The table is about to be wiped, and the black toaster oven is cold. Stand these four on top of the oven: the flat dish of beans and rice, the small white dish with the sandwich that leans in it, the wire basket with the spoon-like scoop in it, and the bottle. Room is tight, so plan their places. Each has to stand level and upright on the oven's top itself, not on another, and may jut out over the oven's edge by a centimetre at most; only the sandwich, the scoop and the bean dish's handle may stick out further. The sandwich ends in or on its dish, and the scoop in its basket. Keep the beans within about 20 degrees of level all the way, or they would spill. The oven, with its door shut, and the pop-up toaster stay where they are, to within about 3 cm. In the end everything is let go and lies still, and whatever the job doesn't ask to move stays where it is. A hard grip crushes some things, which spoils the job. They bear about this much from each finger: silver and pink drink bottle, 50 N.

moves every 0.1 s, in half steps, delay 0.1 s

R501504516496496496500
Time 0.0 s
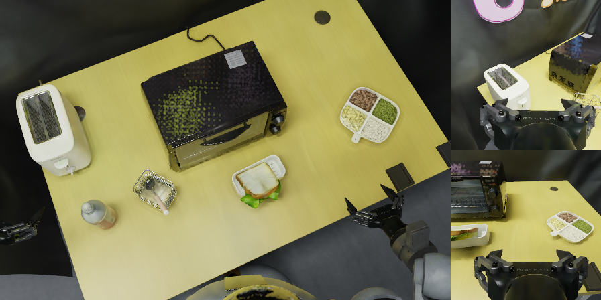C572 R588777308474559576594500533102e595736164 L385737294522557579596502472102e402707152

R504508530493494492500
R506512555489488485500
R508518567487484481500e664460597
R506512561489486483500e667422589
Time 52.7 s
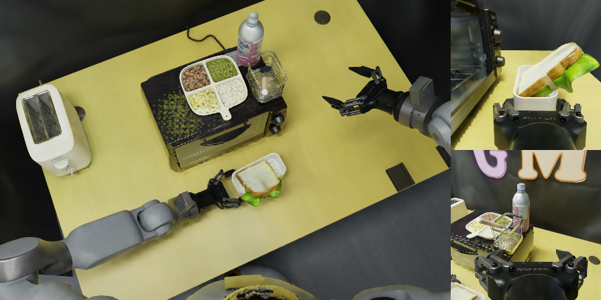C572 R562731364437550559568499574101e649683239 L517804320585530544547498412074e385732250

L502470500e493496488
L502484500e497502490
L500494500
hold
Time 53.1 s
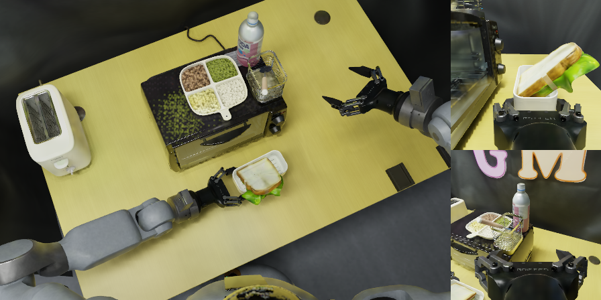C572 R562731364437550559568499574101e649683239 L517800321585529544547498412074e383731249

hold
L498480494
L497464490500498500490
L497430486502494500490
L499404480502494498490
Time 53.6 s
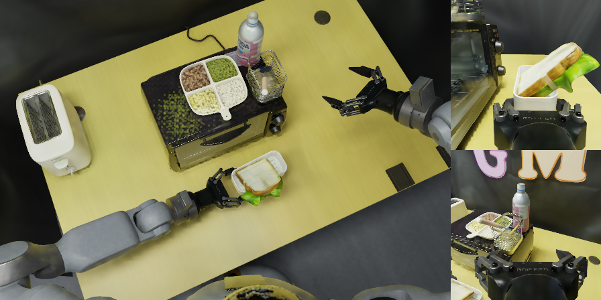C572 R562731364437550559568499574101e649683239 L516795319583531546549499413074e381727246

L498386476500494496490
L493382478500490498490e469462458
L487382485502488498490e471462454
L485380487502486496490
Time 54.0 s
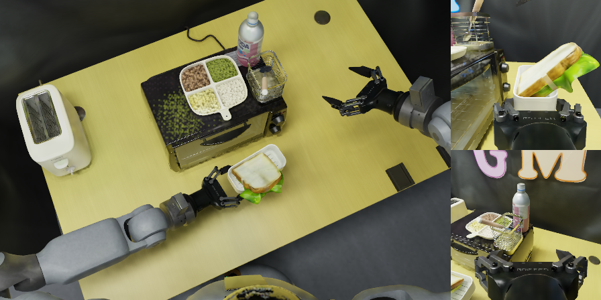C572 R562731364437550559568499574101e649683239 L513774316580530552555498417074e375719240

L472388500502480498490
L465390508502476498490
L454402525502472498490
L445412539502470498490
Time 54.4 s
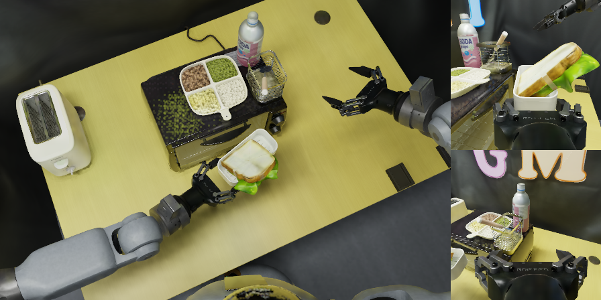C572 R562731364437550559568499574101e649683239 L504754320569530566570498428074e370711234

L447438545502470500490
L451456543502474500490e499504490
L455470539500476500490e503512492
L453474545500472498490
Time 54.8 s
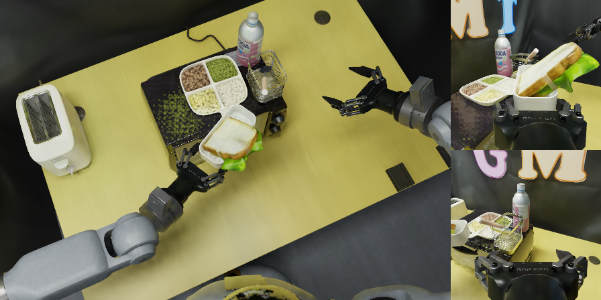C572 R562731364437550559568499574101e649683239 L493745329553530579583499444074e369708232

L455476547502470498490
L464482536502478500490
L461486538500474500490
L451488545500466500490
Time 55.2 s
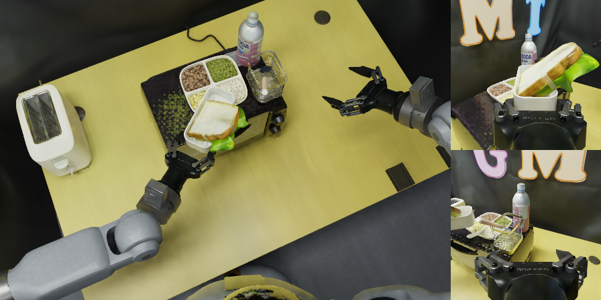C572 R562731364437550559568499574101e649683239 L483742338536530588593499462074e371713234

L472490530502478498490
L472498528502478498490
L458504535500466500490
L458514537500462500490e554588538
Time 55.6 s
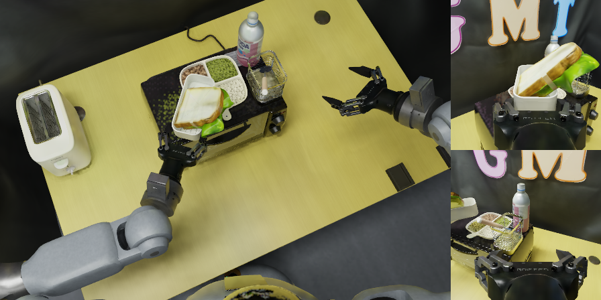C572 R562731364437550559568499574101e649683239 L475741345517530594599499483074e377723240

L462518534500462500490e564594534
L462530530500460498490
L466530530500462498490
L468542526498464500490
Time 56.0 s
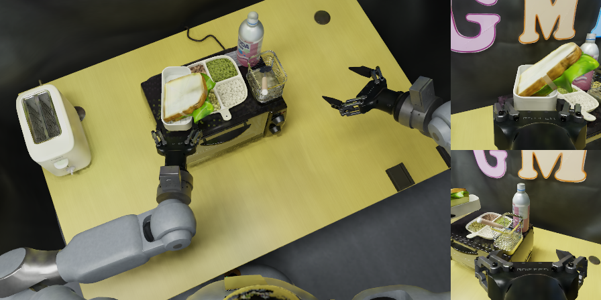C572 R562731364437550559568499574101e649683239 L467746351490529595599498511074e389739246

L470540524500468502490e578578501
L483530515500480500490e561568480
L486532507498486500490
L486524507500488500490
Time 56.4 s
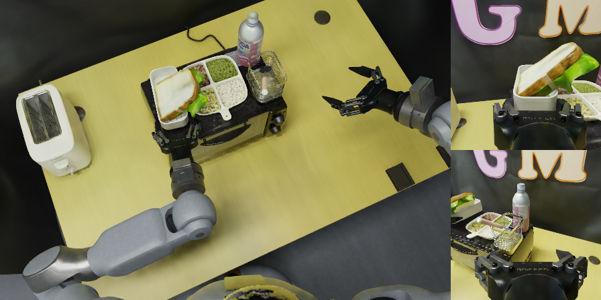C572 R562731364437550559568499574101e649683239 L462752354475529592596499527074e401752246

L492526507500492500490e538540472
L494522504500494500490e542544463
L494520502498494500490
L496510504
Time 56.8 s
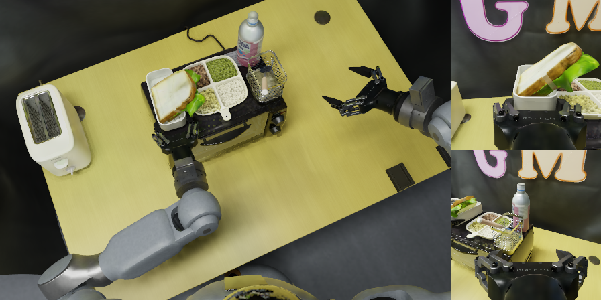C572 R562731364437550559568499574101e649683239 L461756355471529591595499531074e407758241

L498508502e528524472
L500508500e533530462
L500516498
L496510500
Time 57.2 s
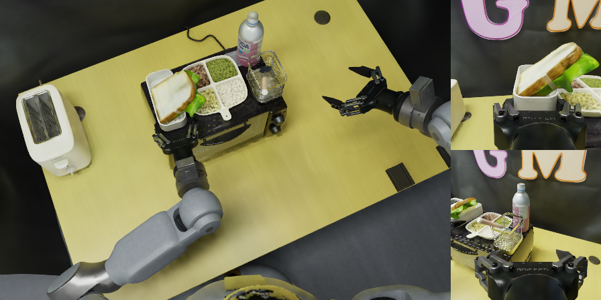C572 R562731364437550559568499574101e649683239 L461758355470529591595499532074e411761237

L498508500e522516477
L498504500e521516479
L500504500
hold
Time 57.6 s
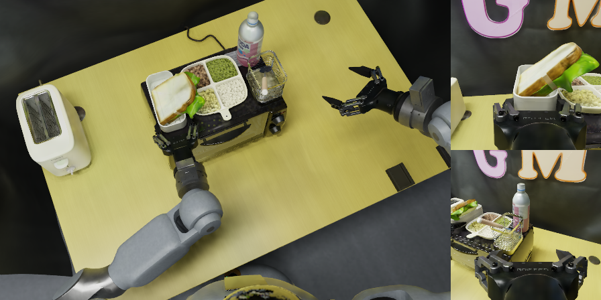C572 R562731364437550559568499574101e649683239 L461759355470529591595499532074e413763234

hold
hold
hold
L500500500500500500515
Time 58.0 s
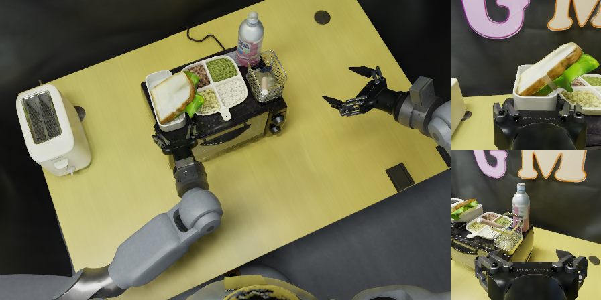C572 R562731364437550559568499574101e649683239 L461759356470529591595499532074e413763234

L500500500500500500515
L500500500500500500514
L502502500500500500505
hold
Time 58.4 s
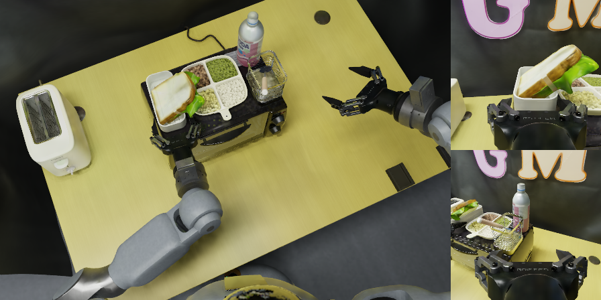C572 R562731364437550559568499574101e649683239 L461759356470529591595499532088e414763234

hold
hold
L505496482
L510490467
L519482447500500498510e531522454
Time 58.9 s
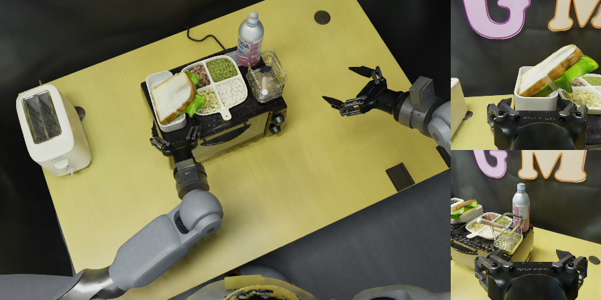C572 R562731364437550559568499574101e649683239 L461758353469529591595499532088e415764232

L524476435500500498510e542526439
L522482439498502498508
L496466446500516500507
L478454444500530500505e395444423
